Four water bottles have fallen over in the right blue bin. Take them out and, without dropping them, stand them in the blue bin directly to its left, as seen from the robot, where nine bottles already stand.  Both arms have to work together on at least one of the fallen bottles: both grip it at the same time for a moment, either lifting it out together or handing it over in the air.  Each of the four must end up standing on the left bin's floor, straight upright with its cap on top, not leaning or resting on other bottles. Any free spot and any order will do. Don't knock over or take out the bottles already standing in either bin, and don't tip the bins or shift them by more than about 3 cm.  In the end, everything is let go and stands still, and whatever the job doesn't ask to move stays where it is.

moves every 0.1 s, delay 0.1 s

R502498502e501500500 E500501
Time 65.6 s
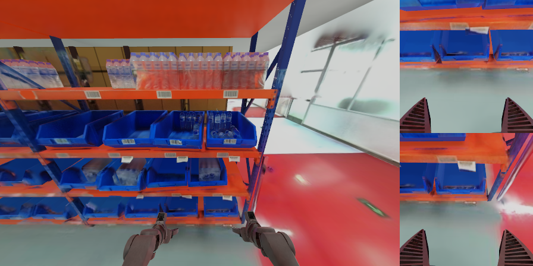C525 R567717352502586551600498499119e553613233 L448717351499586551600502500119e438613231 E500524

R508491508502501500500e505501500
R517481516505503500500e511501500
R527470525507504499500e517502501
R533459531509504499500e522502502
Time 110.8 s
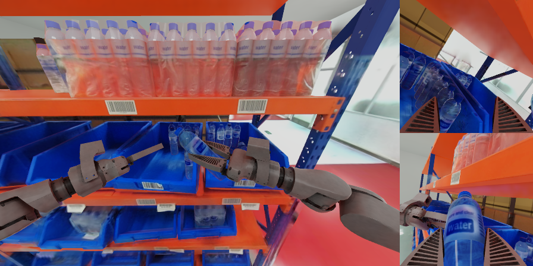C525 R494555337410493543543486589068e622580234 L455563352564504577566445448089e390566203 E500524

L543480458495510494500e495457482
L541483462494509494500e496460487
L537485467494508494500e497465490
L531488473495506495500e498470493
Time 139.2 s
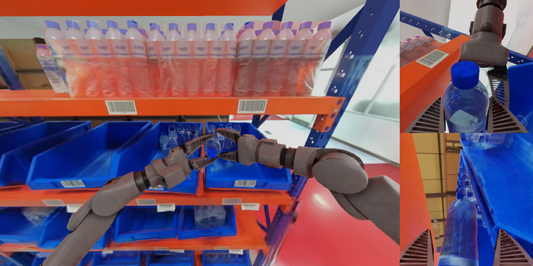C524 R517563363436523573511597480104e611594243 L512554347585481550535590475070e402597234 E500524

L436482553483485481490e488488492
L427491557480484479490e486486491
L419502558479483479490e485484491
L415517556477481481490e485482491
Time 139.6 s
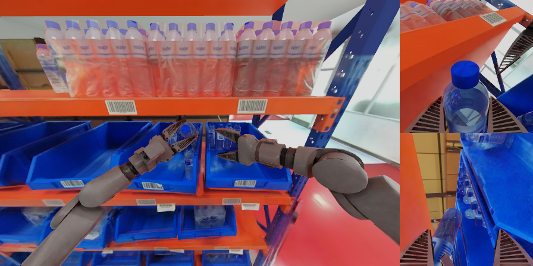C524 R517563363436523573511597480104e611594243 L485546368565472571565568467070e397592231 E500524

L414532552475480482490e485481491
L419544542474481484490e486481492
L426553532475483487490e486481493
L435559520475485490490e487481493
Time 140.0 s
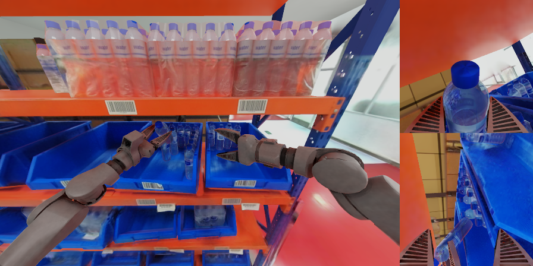C524 R517563363436523573511597480104e611594243 L450558388536487592588537471070e392585228 E500524

L444562510476486492490e488482494
L454560501478488494490e490483495
L466553495481491496490e492485496
L475544491484493498490e493488497
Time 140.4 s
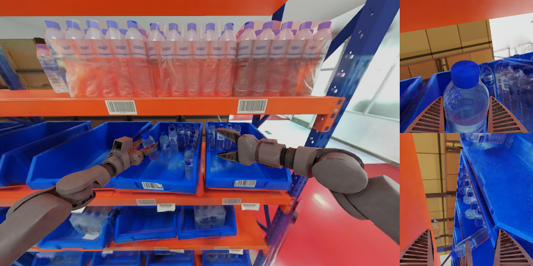C524 R517563363436523573511597480104e611594243 L428581392517514598596517480070e387579227 E500524

L482533491488496499490e495491497
L491519493493498500490e497494498
L497508497e498497499
L500502499
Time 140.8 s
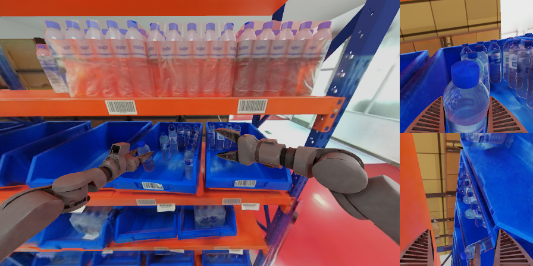C524 R517563363436523573511597480104e611594243 L421592389512527596598513484070e386576226 E500524

hold
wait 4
R501499502e499501500
R505499511503501499500e498502504
R510499523505502497500e496503509
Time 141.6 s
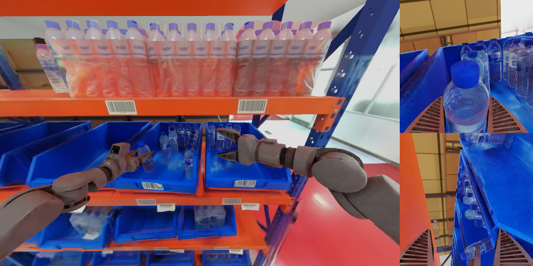C524 R517563364436523573512597480104e611595244 L421592389512527595598513484070e385575226 E500524

R514498536507503496500e495504517
R517498546509504494500e493504523
R519501554511505491500e492504528
R519505559512505488500e491503533
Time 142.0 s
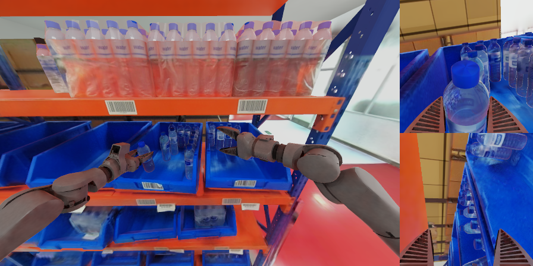C524 R522566379441521578519597488104e609596251 L421593389512528595598513484070e385575226 E500524

R517510563511504485500e490501537
R514516565510503482500e489498542
R513521567510502479500e489494544
R512528566509500476500e489491545
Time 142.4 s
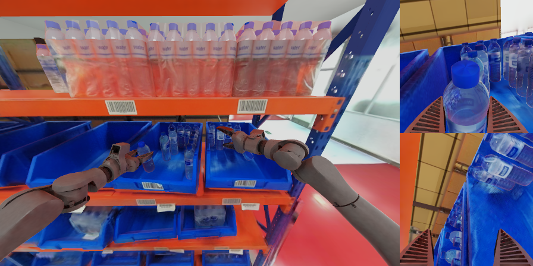C524 R528575404450523584541591499104e605596265 L421593389512528595598513484070e385575226 E500524

R513534564508499473500e489487545
R515539561506499470500e489484545
R521541557504499469500e489480544
R530539554502499467500e490477542
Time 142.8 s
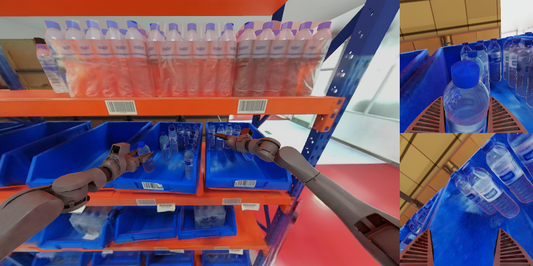C524 R534595428461535585573568506104e600592282 L421593389512528595598513484070e385575226 E500524

R541537549501499466500e491474540
R550531544500499467500e492473536
R559525538498500468500e493472532
R565517532497501470500e494472528
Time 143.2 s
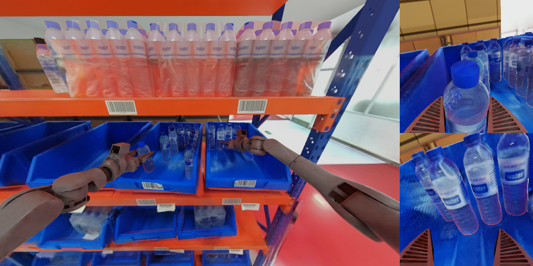C524 R551614445481550584596526507104e597583296 L421593389512528595598513484070e385575226 E500524

R566507526497502473500e495474524
R563500520498503477500e496477519
R554495514498503481500e497481514
R541494509498502486500e497486510
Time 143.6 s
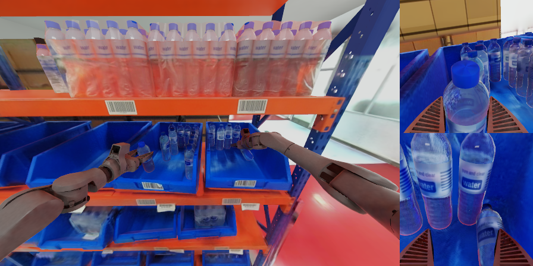C524 R577620454504557582599489503104e595574304 L421593389512528595598513484070e385575226 E500524

R524494505499501492500e498491506
R508497502500500497500e499496503
hold
hold
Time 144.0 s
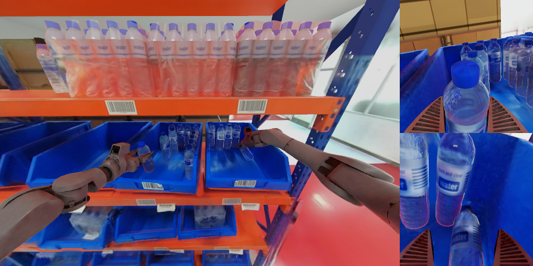C524 R586619456511557581598479502104e595571307 L421593389512528595598513484070e385575226 E500524

hold
hold
hold
R500501501500500500471 L503501504499500499490
R500503501500500500471 L507502509498499499490
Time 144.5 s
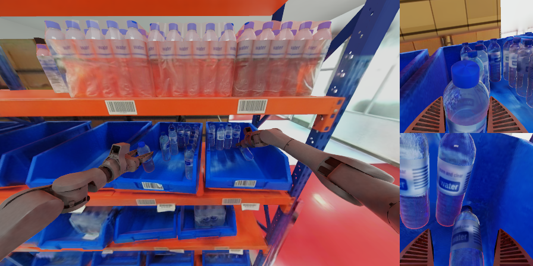C524 R586619456511557581598479502096e595571307 L421593389512528595598513484070e385575227 E500524

R500504502500500500487 L509500512497499499490
R500503502 L508497513
R500503502 L507496514498499500490
R500503502 L508498513497499500490
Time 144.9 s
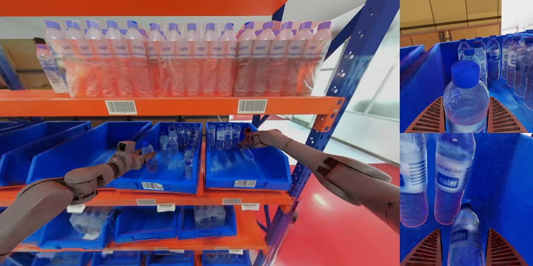C524 R587621457511558581598479502074e594571307 L425595393512532594598511484070e385576234 E500524

R500504502 L508496514498499500490
R500504502 L507496513499499499490
R500504502 L508497513498499499490
R499504502 L508497513498499499490
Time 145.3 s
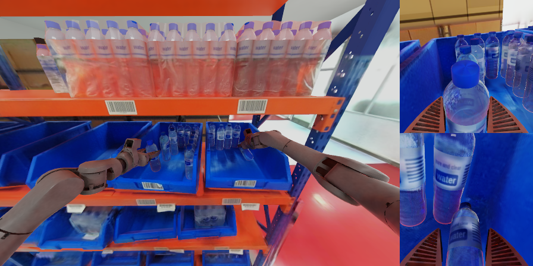C524 R587623457511558581598479502074e593571307 L429596397511536593598509485070e385577242 E500524

R499504502 L508496514498499500490
R499504502 L507496514498498500490
R500504502 L507496514498499499490
R500504502 L507495514499499499490
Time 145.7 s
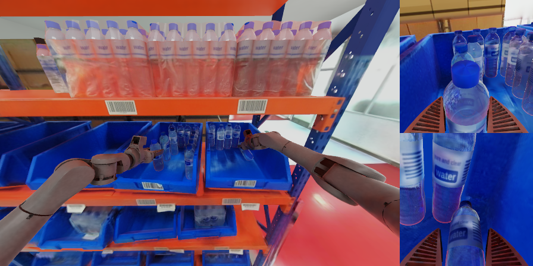C524 R588625458511558581598479502074e592572307 L432597402510540591599507486070e386577251 E500524

R500504502 L507496514498499499490
R500503502 L509497513498499499490
R500503502 L508496513498499499490
R500503503 L509497513498499499490
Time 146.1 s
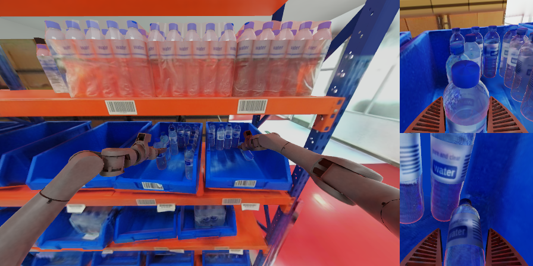C524 R588627458511558581598479502074e592572307 L436598407510544590599505487070e388578260 E500524

R499503503 L509497513498499499490
R499503503 L509497514498499499490
R499503502 L509497514498499499490
R500503502 L509497513498499499490
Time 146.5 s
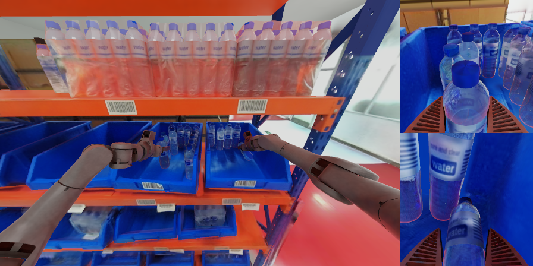C524 R589628459511558581598479502074e590572308 L439599411509547588599504488070e390579268 E500524

R500504502 L509497513498499499490e503491520
R500504502 L510497513498499499490e502489520
R500507504 L503497510
R501510505 L499498506
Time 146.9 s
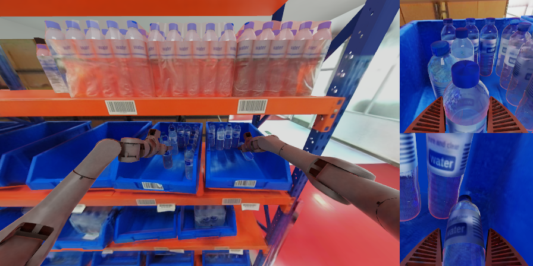C524 R589631460511558581598479502074e589573308 L443601415509551586599502488070e392577275 E500524

R501510505 L500504502
R500505503500500500460 L499503501500500500521
R500501501500500500460 L499500501500500500521
R499500500500500500460 L499498501501499500520
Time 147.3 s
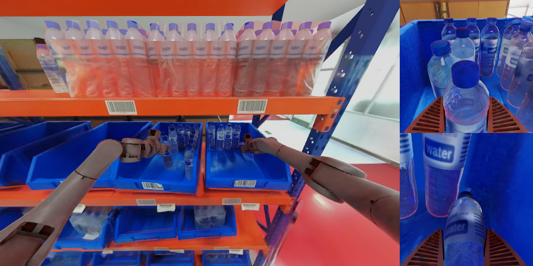C524 R590634461511558581598479502068e587573309 L443602416509551586599502489077e392577275 E500524

R499500500500500500460 L500499501501499500505
R499500500500500500460
Le498496500
Le498496500
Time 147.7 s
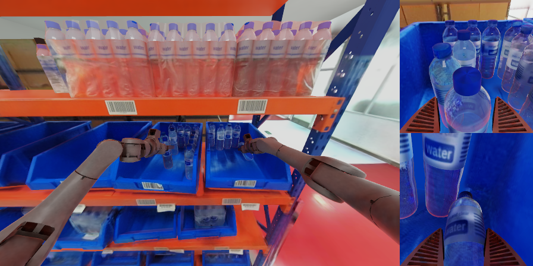C524 R590634461511558581598479502068e587573309 L443601416508550586599502489089e392577275 E500524

R499496495501502501490 L499497497
R498492491501503502490 L499495494
R498490488502503503490 L499495492
R500490488502504504490 L498498491
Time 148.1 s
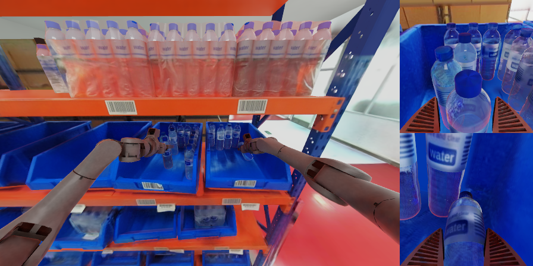C524 R588632459512557581598481500068e589574307 L442599416508549587599501490089e391576275 E500524

R500491487502504504490 L498498491
R500491488502504503490 L498498491
R500491488502504503490 L499498491
R500491488502504503490 L499498491e493491494
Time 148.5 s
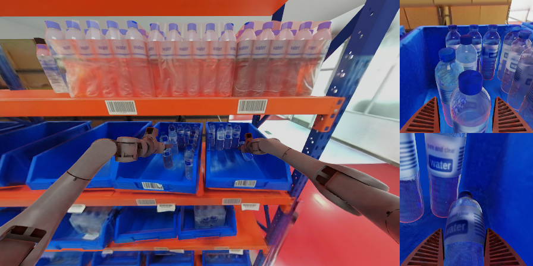C524 R588628455513556582599486494068e593577303 L441597413508549587599501490089e390576273 E500524

R501494492 L500500494e493490496
R501494493501502502490 L498498495
R501491492501503503490 L499498494
R500490491502503502490 L499497494
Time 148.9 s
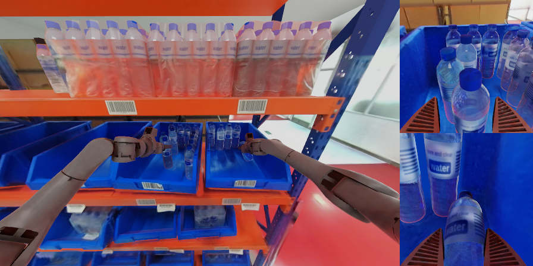C524 R587626452514555582599489490068e596578301 L441596411508549587599502490089e389574272 E500524

R500493491501502502490 L499498494
R500493493501502502490 L499499494
R502491494502503502490 L500500494
R501494496 L500501496e495492498
